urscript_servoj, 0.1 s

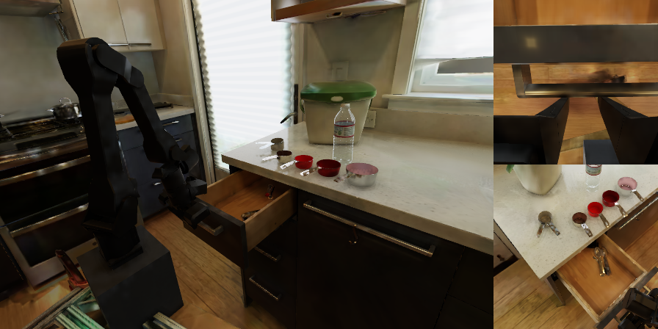R joints 24 99 25 -9 4 24, 205 78 -83, 15 -1 -99, -1 -100 1, 36. Camera -79 -473 351, 64 66 -40, 69 -72 -7
servoj([0.4180, 1.7212, 0.4394, -0.1524, 0.0738, 0.4231])
rq_move(150)

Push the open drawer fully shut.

servoj([0.3844, 1.7746, 0.4941, -0.0831, 0.0969, 0.3830])
rq_move(147)
